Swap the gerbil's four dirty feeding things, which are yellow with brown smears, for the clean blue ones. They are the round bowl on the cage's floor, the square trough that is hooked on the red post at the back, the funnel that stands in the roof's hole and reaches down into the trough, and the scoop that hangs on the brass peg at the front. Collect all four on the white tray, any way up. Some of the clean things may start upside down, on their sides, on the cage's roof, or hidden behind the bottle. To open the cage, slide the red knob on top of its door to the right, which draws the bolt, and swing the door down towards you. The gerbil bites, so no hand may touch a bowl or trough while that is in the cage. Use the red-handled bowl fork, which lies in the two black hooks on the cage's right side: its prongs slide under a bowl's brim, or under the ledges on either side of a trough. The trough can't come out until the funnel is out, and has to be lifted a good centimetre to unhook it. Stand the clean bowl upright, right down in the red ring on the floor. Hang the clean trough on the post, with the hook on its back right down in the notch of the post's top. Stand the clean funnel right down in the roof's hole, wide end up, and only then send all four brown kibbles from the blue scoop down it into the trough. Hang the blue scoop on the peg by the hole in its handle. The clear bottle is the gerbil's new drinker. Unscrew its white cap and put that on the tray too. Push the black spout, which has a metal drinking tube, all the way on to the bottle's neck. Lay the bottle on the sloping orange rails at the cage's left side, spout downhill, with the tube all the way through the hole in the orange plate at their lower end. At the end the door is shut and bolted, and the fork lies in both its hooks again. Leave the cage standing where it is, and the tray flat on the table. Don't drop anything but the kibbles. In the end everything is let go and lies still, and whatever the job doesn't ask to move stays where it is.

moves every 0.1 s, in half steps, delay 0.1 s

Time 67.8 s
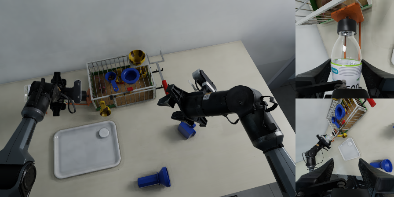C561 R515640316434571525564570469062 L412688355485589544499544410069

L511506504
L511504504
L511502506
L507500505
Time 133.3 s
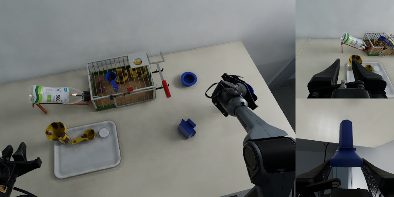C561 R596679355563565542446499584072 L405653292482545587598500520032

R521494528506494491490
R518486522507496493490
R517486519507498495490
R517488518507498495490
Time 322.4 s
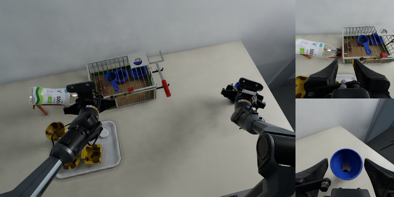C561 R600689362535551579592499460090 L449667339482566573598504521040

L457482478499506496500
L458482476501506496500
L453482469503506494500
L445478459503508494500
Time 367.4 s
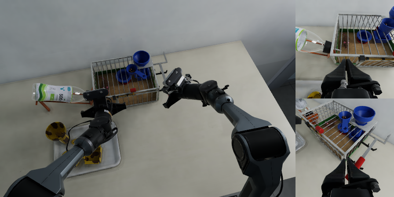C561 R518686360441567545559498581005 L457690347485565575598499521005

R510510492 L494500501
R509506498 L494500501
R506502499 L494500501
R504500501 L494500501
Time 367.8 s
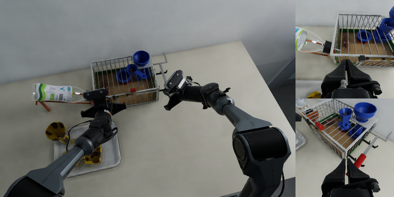C561 R519687359441567545559498581005 L457690347485565575598499521005

L494500501
L494500501
L494500501
L494500501
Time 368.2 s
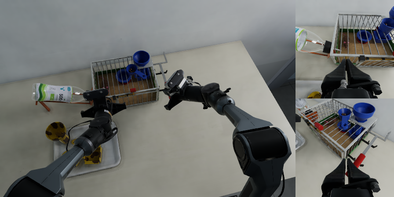C561 R519687359441567545560499580005 L457690347485565575598499521005

L494500501
L494500501
L494500501
L494500501
L494500501
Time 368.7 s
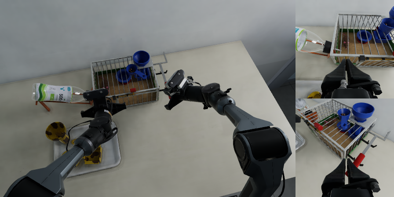C561 R519687359441567545560499580005 L457690347485565575598499521005

L494500501
L494498501
L494500501
R498504502 L494500501
R495506503498498500500 L494500501
R486512508 L494500501
R479518512 L494500501
R475520514 L496500501
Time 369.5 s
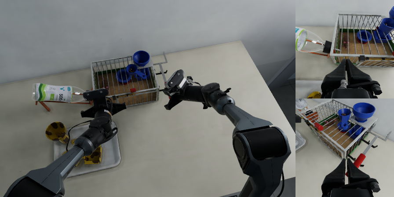C561 R519688360440567544559500580005 L457690347485565575598499521005

R473518515 L496500501
R477512516 L494500501
R483506515 L494500501
R488502512 L494500501
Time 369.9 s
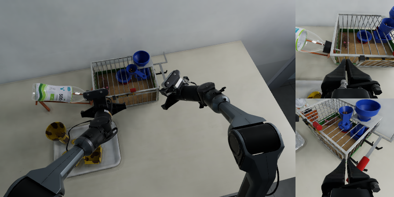C561 R516690361440567543558500581005 L457690347485565575598499521005

R490502512 L496500501
R487502514 L494500501
R482502517 L494500501
R481502517 L492500500
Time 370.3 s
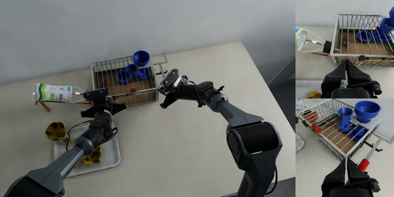C561 R515690362439567543559501581005 L457690347484565575598499521005

R480504519 L492500500
R484504517
R486504518 L500500498
R486504520 L505500497
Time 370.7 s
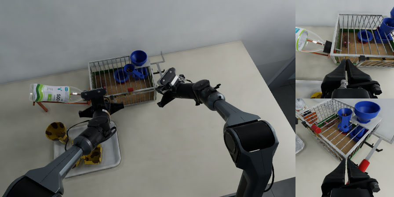C561 R512690363439567542558501581005 L454690347482565574597500523005

R488504518 L507500497
R490502519 L509500498
R493502517 L513500496501504496495
R495502515 L515500497501506496495
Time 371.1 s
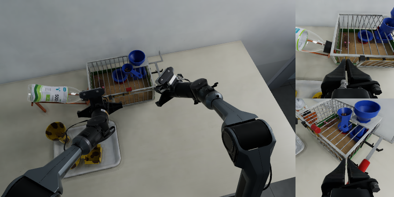C561 R510690364438567542558502582006 L453690348481565574597500524005

R495502515 L517500497501506496495
R497502514 L517500497501506496495
R497502514 L517500497501506496495
R497502514 L517500497499506496495
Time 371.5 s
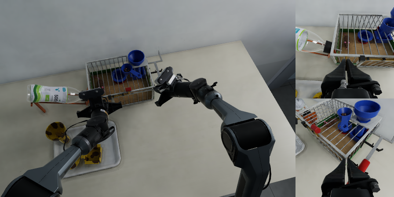C561 R510690364438567542557502582006 L453690347481564574597500525005

R500502512 L517500497499506496495
R502500513 L516500499
R502500511 L516500499
R502500509 L516500499
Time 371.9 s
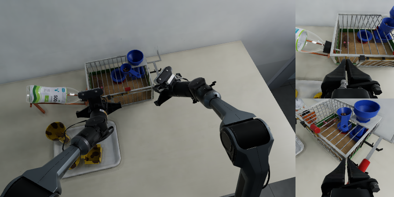C561 R509691365439567542557501582006 L452690347482565574597500524005

R503500505 L516500499
R504500503 L516500499
R504500503 L516500499
R503500505 L516500499
R504500503 L516500499
R504500503 L516500499
R504500503 L516500499
R504500503 L515500499
R504500503 L515500499
R504500503 L515500499
R508498500 L515500499
R515494497 L515500499
R520482490500500500500 L515500499
R527470485 L515500499
R508450500502498502510 L515500499
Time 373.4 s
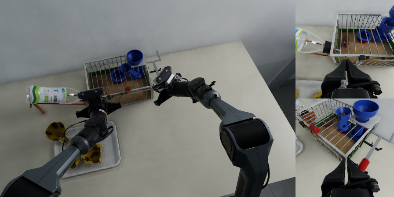C561 R510690365440567543558500581006 L452690347482565574597500524005

R481438513504494503510 L514500501
R457432520506490503505 L516500501
R460452507502488502500 L514500501
R454462497498488502509 L516498501
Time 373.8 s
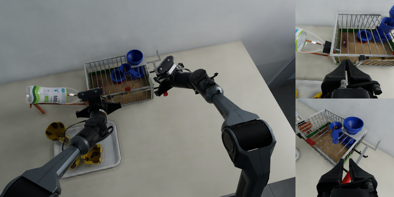C561 R509679372440564549561496579015 L452690347482565574597500524005

R451462499498488502509 L516498501
R446452504498488502505 L516498503
R460464496498488500500 L516498503
R451492493489492494513 L518498503
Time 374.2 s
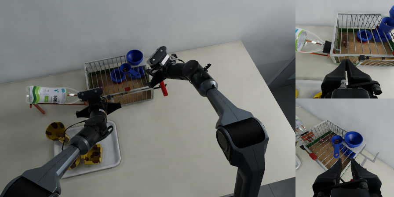C561 R501670377438561549559495581024 L452690347482565573597500524005

R438516494482496488512 L522498504
R449536488476498487508 L522498504
R468550476476496487500 L522498504
R487542471481494490500 L522498504
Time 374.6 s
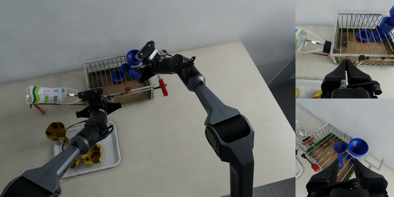C561 R492673378440566545559498581038 L452690347482566573597500525005

R502526478487496493500 L522498504
R504512480493496497500 L519498506
R504506480493494497500 L517498505
R504506480494494497500 L515498505
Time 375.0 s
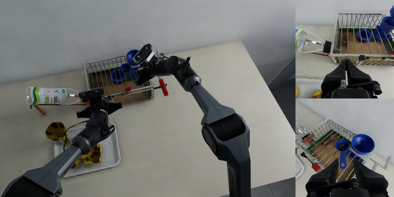C561 R492675378441568544559499581038 L453690347480566573597500526005

R502506480494494497500 L513498505
R503504484494496497500 L511498504502502498526
R502502488 L511500504502502498526
R503498493 L506500503502502498518
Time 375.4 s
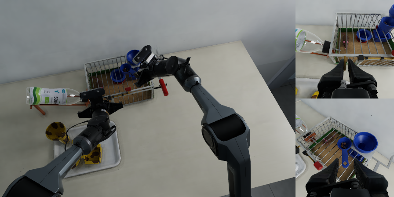C561 R492676376441570541558501582038 L455690347481566573597500525020

R503496496 L489500502
R502496498 L487500502
L489500502
L492500500
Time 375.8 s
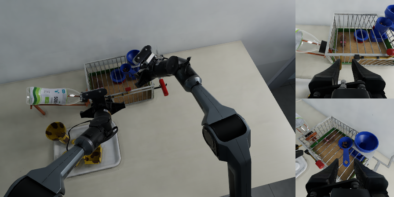C561 R492676375441570540557501582038 L456690347482565574597499524030

L496492489
L498484479
L491464460498500502500
L484444446
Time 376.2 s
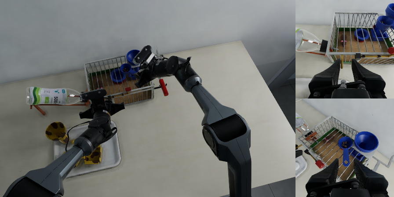C561 R492676375441570540557501582038 L455689345483565574597499524030

L485446450
L464452454496500499500
L443460457492500498500
L429460456490500498500
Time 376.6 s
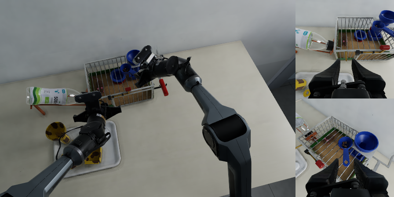C561 R492676375441570540557501582038 L453681339484566574598499522030

L441470468494498499500
L448470466496500497500
L445468459
L440462454498504498500
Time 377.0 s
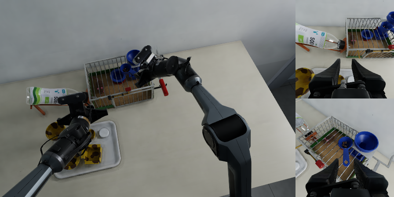C561 R492676375441570540557501582038 L443676333485568571598499522030

L452468464
L452468462501504496500
L450468454503504496500
L443464446503504496500
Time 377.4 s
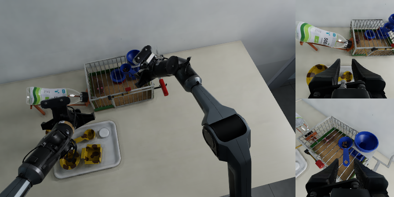C561 R492676375441570540557501582038 L434670326487569572598498520030

L457470459
L459470458507502497500
L457470449509502498500
L450466442511504498500
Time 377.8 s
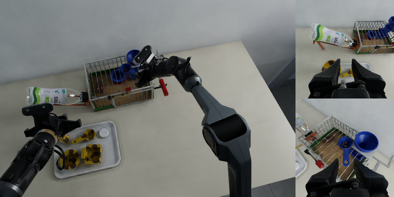C561 R492676375441570540557501582038 L426665319489567573598497518030

L462472456508502500500
L466472455510502500500
L461470446514500503500
L453466436518500503500
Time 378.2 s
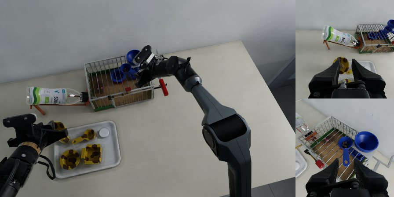C561 R492676375441570540557501582038 L418661311489563577599496517030

L466474453514500503500
L472478456514500503500
L473480458514498503500
L472482456513498505500
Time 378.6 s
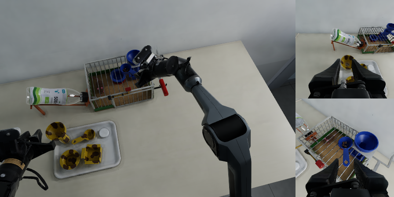C561 R492676375441570540557501582038 L412657302488557582599498516030

L477482463513498505500
L481484470511498504500
L486486477510498502500
L490488480508498502500
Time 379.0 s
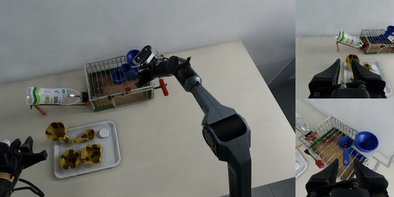C561 R492676375441570540557501582038 L408655297485551585599500517030

L491492482508498502500
L491492484508498502500
L491492484508498502500
L491492484506498501500
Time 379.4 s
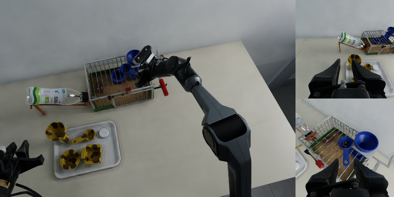C561 R492676375441570540557501582038 L406654294484548586598501518030

L494492489506498501500
L497494493
L499494496
L500496498
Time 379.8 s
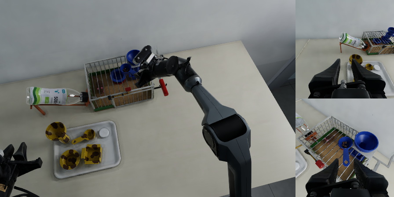C561 R492676375441570540557501582038 L405653292483546587598503518030

L500496498
L500496498
hold
hold
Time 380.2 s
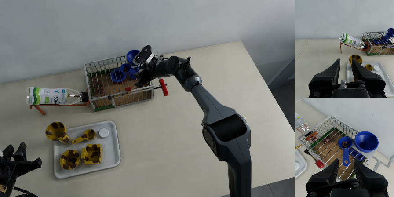C561 R492676375441570540557501582038 L405653292483546587598502519030

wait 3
R497504504
R493508507
R483520513500498500500
R476530520
R470540521500496498500
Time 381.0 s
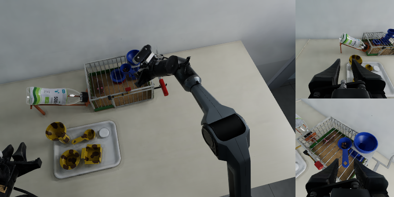C561 R491676377441570541557500582038 L405653292483545587598501519030

R464544520
R467536514
R472526507
R481516503
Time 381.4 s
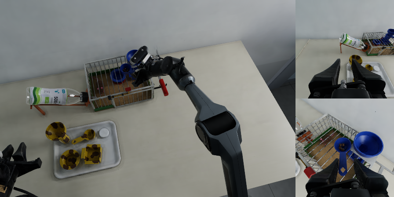C561 R488682380442571540557500582038 L405653292483545587598501519030

R485508501
R488506500
R490506500
R490508500500496500468
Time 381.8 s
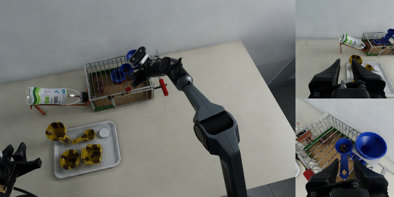C561 R487683380442571540556500583038 L405653292483545587598501519030

R490508500500496500468
R492506498500496500483
R494506497498498500489
R495506495498498500489
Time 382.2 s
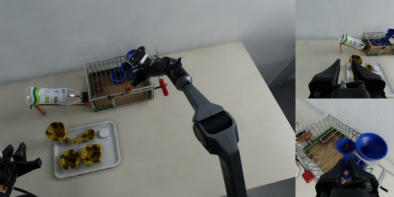C561 R486683381441570540556500583018 L405653292483545587598501519030

R497504495498498500489
R499500496
R497494493
R496478491
